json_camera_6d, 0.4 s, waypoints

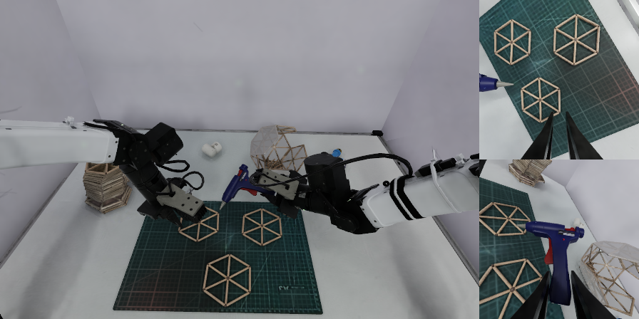R 71 78 657, -66 -6 75, 35 -90 24, 30. L -138 144 598, 38 75 54, -50 65 -57, 18. Camera 589, 2 -76 -65
{"right": {"position": [0.071, 0.078, 0.657], "rotation": [-0.663, -0.422, -0.618, 0.352, -0.905, 0.241], "gripper": 0.030}, "left": {"position": [-0.138, 0.144, 0.598], "rotation": [0.778, 0.056, -0.626, -0.503, 0.653, -0.566], "gripper": 0.018}}

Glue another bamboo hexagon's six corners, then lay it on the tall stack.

{"right": {"position": [0.071, 0.078, 0.657], "rotation": [-0.663, -0.422, -0.618, 0.352, -0.905, 0.241], "gripper": 0.000}, "left": {"position": [-0.131, 0.169, 0.625], "rotation": [0.800, 0.075, -0.595, -0.484, 0.667, -0.567], "gripper": 0.019}}
